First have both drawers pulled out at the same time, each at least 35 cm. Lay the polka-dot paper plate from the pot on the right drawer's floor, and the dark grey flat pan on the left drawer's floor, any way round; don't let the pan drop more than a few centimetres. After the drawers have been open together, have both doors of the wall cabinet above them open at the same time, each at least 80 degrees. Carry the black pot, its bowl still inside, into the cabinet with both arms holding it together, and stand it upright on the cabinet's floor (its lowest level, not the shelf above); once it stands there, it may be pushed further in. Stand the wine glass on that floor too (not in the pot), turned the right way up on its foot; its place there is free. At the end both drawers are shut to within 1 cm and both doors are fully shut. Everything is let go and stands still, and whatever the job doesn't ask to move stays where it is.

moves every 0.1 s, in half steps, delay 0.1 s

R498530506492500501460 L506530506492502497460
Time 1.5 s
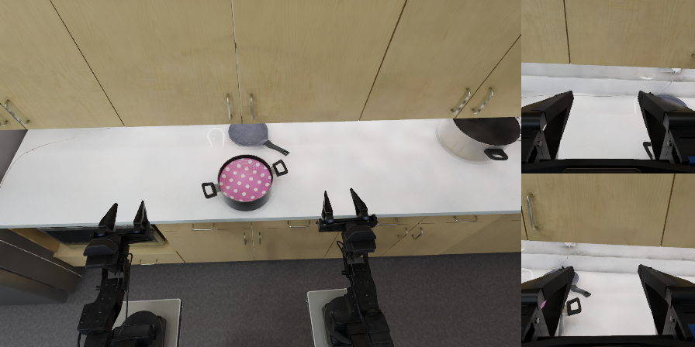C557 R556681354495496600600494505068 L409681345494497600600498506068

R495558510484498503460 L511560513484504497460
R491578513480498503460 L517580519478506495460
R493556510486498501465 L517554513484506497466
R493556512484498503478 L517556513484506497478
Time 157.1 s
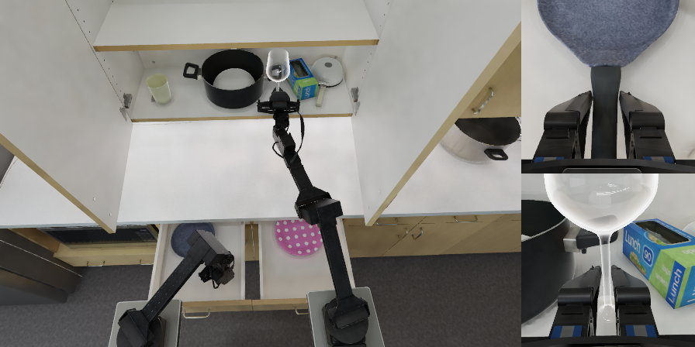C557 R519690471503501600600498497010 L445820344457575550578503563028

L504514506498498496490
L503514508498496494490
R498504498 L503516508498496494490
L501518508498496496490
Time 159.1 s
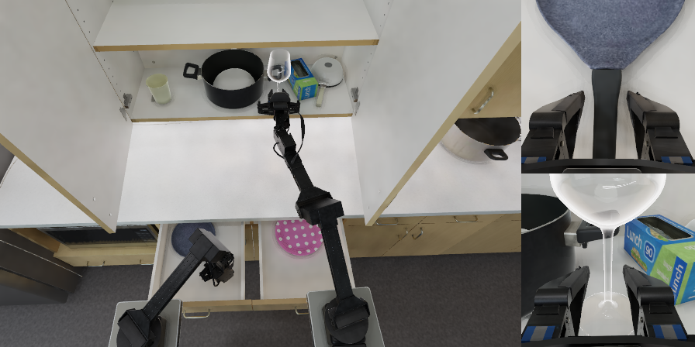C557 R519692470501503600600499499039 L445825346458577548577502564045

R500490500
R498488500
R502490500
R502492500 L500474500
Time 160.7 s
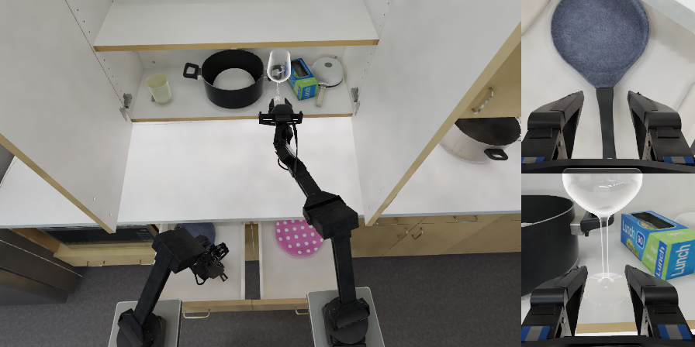C557 R520690453502502600600500498040 L444789346470577557584492554046

R492502439 L488452501505514492500
R496502440498494498500 L488452501507514490500
R502506430496490498500 L492442501511516487500
R509502418498486496500 L488428505513518483500
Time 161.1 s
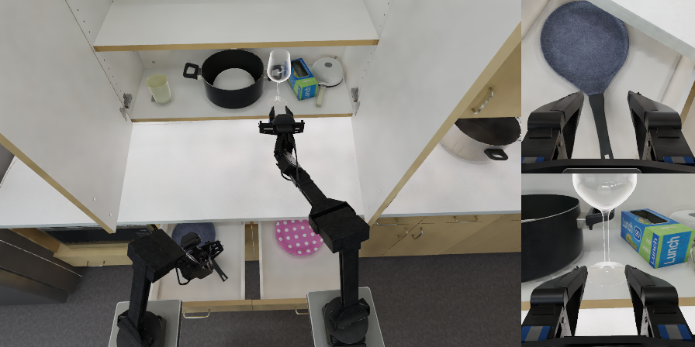C557 R519688441498502600600500502040 L443778347482575564587482545046

R506504444498490496500 L490454503507512490500
R512508445498490496500 L490456501509512491500
R518510435496488498500 L492446499511514489500
R523506423496486498500 L488430503515516485500
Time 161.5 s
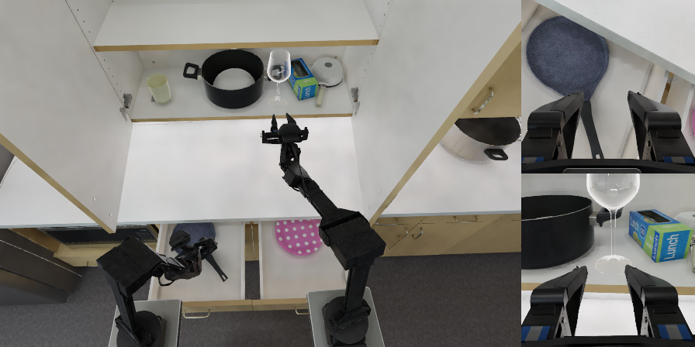C557 R520684428489501599599501511040 L442765348496569572589469535046

R517510449496490498500 L488456501509510491500
R515516449496490498500 L490458501510510493500
R516520437494488498500 L494448502515512491500
R519514423494484500500 L492432505521514489500
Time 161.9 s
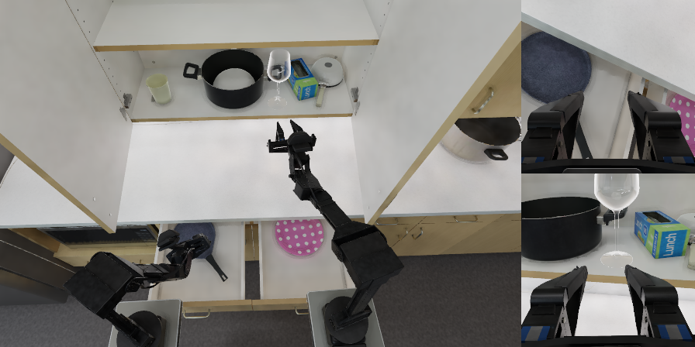C557 R522682418482500598598501518040 L441755349505563578588461527046

R515518449494490498500 L490458503512510495500
R515520449494490496500 L492458503512510497500
R514524437492488497500 L494448504516512495500
R519518425492486499500 L492432507520514493500
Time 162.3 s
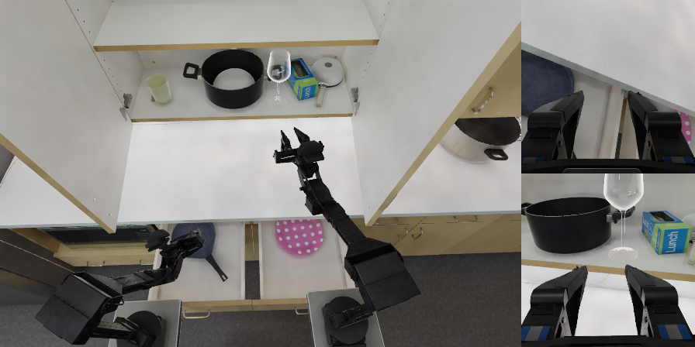C557 R524679407474500597597503526040 L440744350513553584587453516046

R515522451492492497500 L492460503512510497500
R515528453492494497500 L492460503514510501500
R514528441492492499500 L494448506518512503500
R517524427492488499500 L491432509522512503500
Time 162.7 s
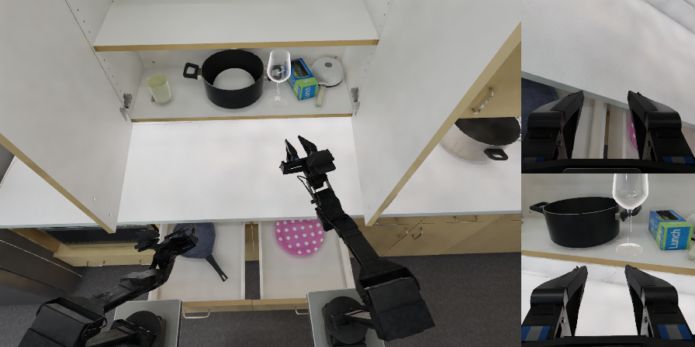C557 R527677396468500595595504532040 L439733350521541589586449504046

R513528453492492497500 L492460507514508503500
R513532455492494495500 L492460507514508505500
R514532445490494497500 L492450507517510509500
R516526431490492497500 L489434509523510510500
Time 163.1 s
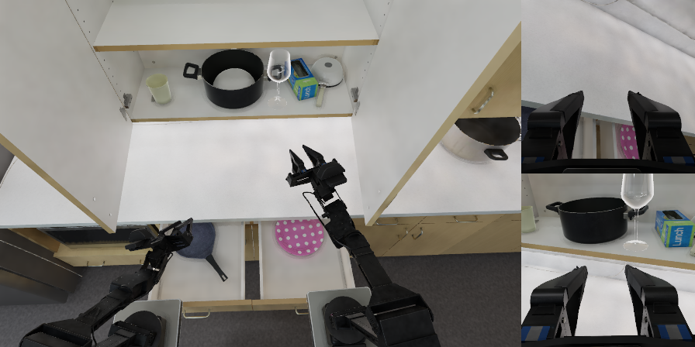C557 R529674383463500593593504537040 L438720351526528592586451491046

R513530457490496495500 L491458509513506509500
R513532457492496494500 L493456514513506511500
R512534445490496495500 L495442518517508513500
R518530433492496497500 L491426519523508516500
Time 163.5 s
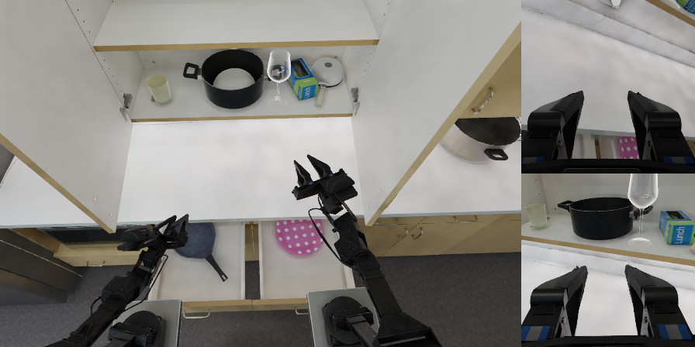C557 R532672371460500592591502540040 L437710351529519594588457481046

R513534459492498495500 L493450518515504511500
R513534461492500494500 L493450518515504515500
R511534451492500495500 L493440520515506517500
R516528439494500496500 L489426521519506521500
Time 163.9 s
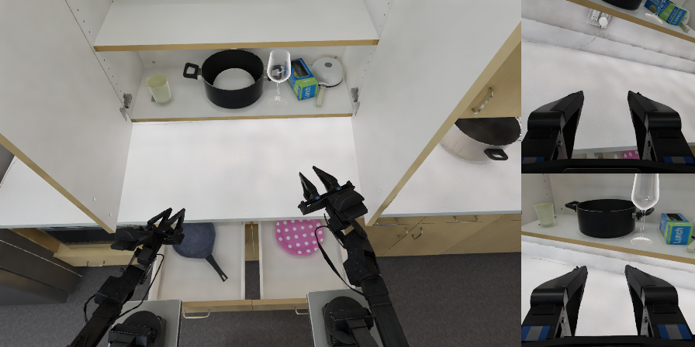C557 R534670361459498591591499541040 L436701352532512594590465474046

R512534465492500495500 L491452519513502515500
R506542494490500495500 L491450519513502519500
R501544512488500499500 L491440519515502521500
R499544516486500501500 L487434521517502523500
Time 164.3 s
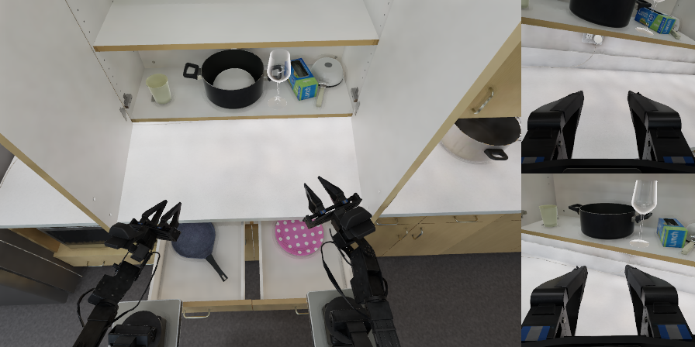C557 R535669355459497591591496541040 L435691352534505594592478468046

R499544516486500503500 L489454519511500517500
R499544516486500501500 L489462519507500514500
R499534514488500501500 L491464519505500512500
R499520510494500502500 L489466521505498512500
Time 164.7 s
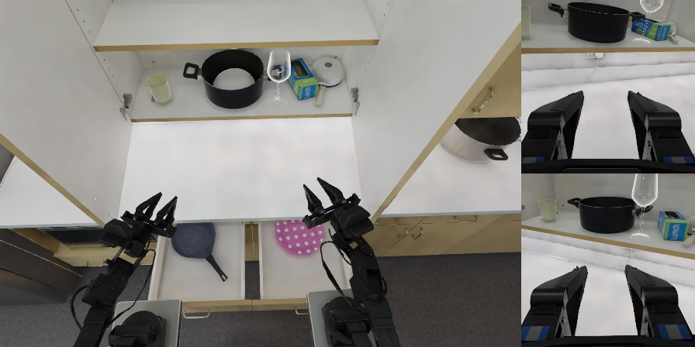C557 R535673356459500591591498541040 L434683353535502594593489465046

R500512506 L491472519505498510500
R498506502 L493476520503498508500
L493478520502498506500
L491478517502498506500
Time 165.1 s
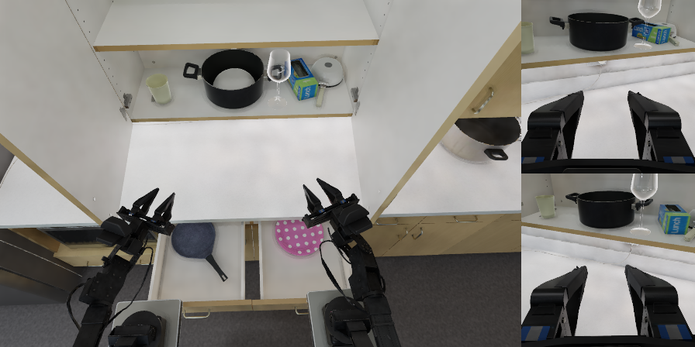C557 R536675357460501592592500540040 L434678353535500594593496465046

L491480519502498506500
L489478519504498506500
L491484517
L493490518
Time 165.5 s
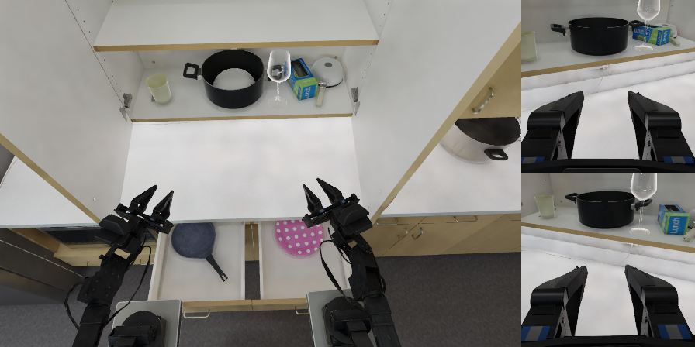C557 R536675357460501592592499540040 L433676353536499593593500464046

L495494518
L495498518
L493498518
L495496518
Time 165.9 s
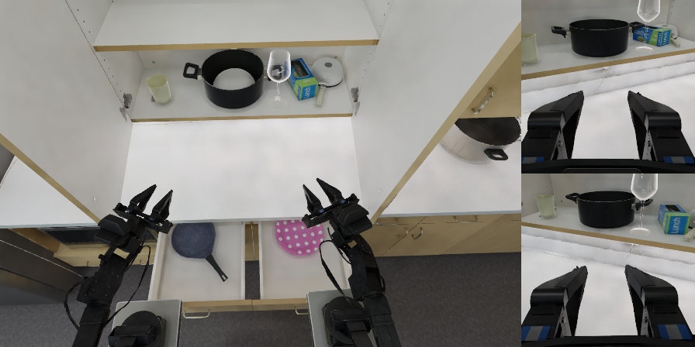C557 R535675357460501592592499540040 L433675354535499594594500465046

L495500516
L495500510
L498500504
hold
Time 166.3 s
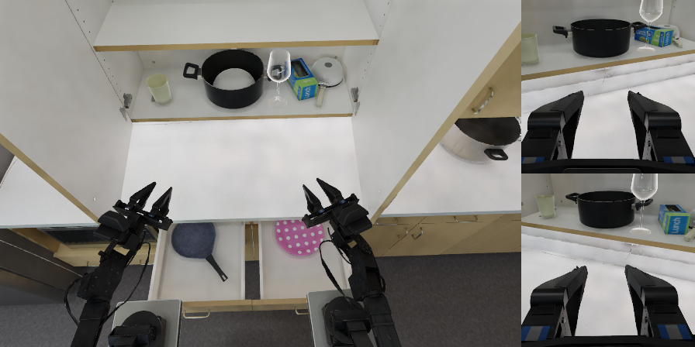C557 R535675357460501592592499540040 L433675356535500594594500465046

hold
hold
hold
R517492481500498500460 L481494477500502500460
R532488464500496500460 L465488454500504500460
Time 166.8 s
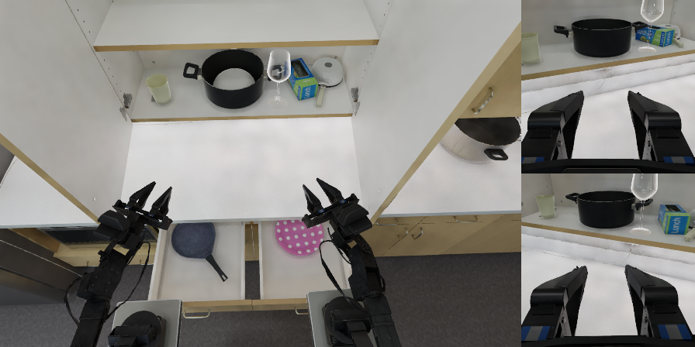C557 R535675356458502591591501542025 L432675355536500593593498464032

R545488461500500496475 L455486447502504504469
R545490457500500494495 L454496443500504506489
R541490453500496496500 L458502439496506504500
R534494466 L467504454496504504500
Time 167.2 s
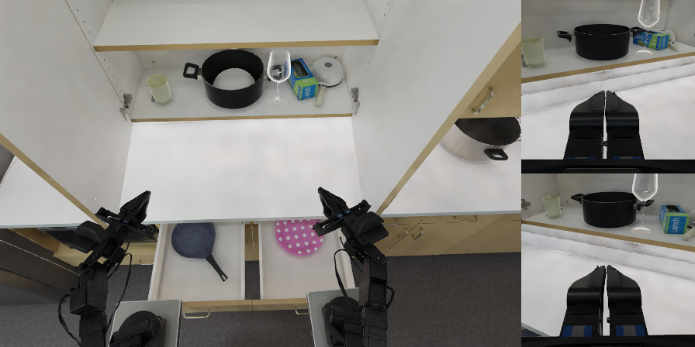C557 R542672348456501590590499544000 L424670345538498593593499462000

R536492466500498500500 L463504456498506502500
R533488460 L459498451498510500500
R532488472 L462498466
R533488478500500498500 L452498473498494498500
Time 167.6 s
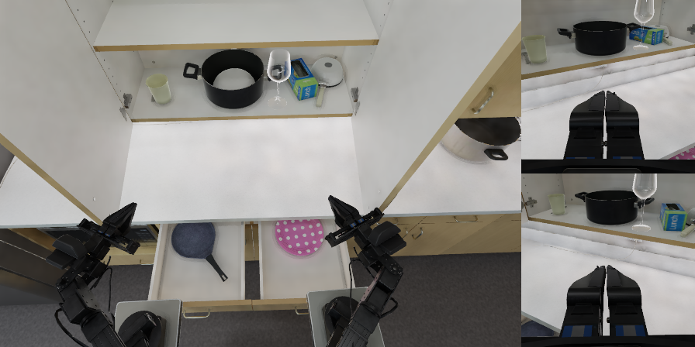C557 R549671342455502589589500545000 L415670337539500592592500461000

R530486476 L448498475500492498500
R546486473 L424496471500484498500
R562488476500508500500 L417498475500482498500
R570490478502514500500 L417500479500482500500
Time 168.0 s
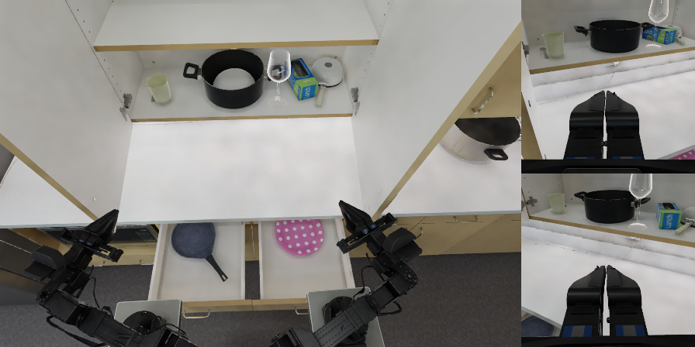C557 R556670337456502590590500544000 L403669332531500595595499469000

R578492479502518500500 L419500481500484500500
R559492484500514500500 L441500486502488500500
R563492486500514500500 L439496488502490500500
R571494488500514500500 L430492492502492500500
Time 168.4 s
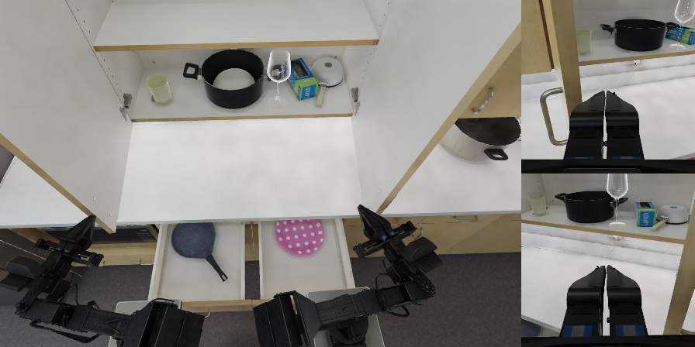C557 R567669335463502593593500537000 L391669329524500597597500476000

R587496486500518500500 L419490489502490500500
R569496488500514500500 L438492492500492500500
R569490492500512500500 L440488498
R574486495500510500500 L434480504
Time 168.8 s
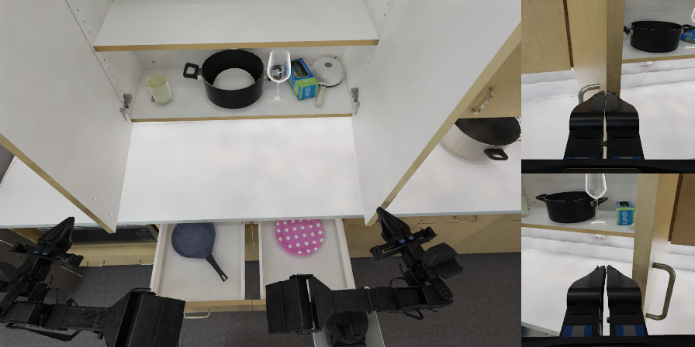C557 R578669333470502595595501530000 L381667328520500598598499480000

R586484495502510500500 L424476505
R568486494500508500500 L444482502
R566482500500506498500 L474490526502508500500
R572476507 L497492552502516500500
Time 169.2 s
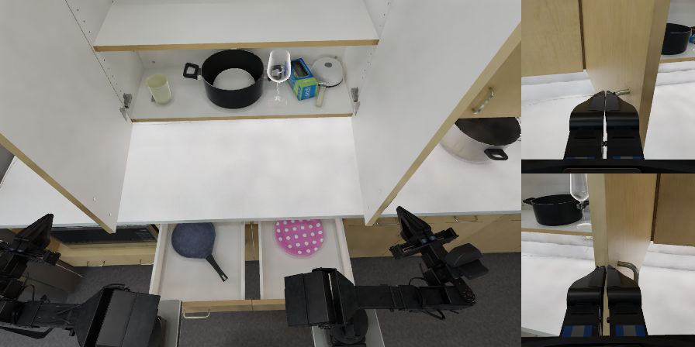C557 R590667333473502596596502527000 L369664330520500598598498480000

R581472511 L511492573502524502500
R559478510 L515494555502520502500
R524484530502492496500 L518494557502520502500
R501486552502484496500 L522496566504520502500
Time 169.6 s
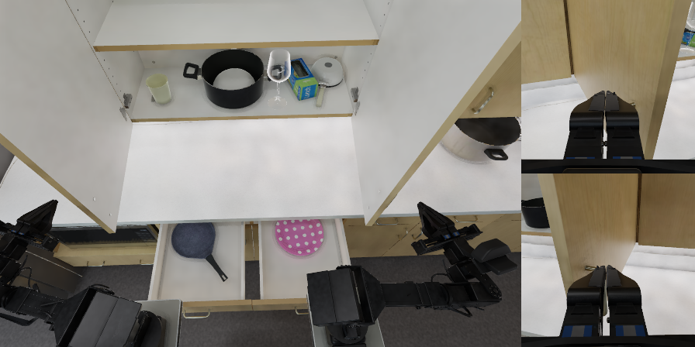C557 R601664335473502596596502527000 L370664340532501595595498468000

R490486565502478496500 L531496576504524502500
R493488554500482496500 L528496562502520502500
R489488545502486496500 L516494533502510500500
R487490541502488496500 L509492511
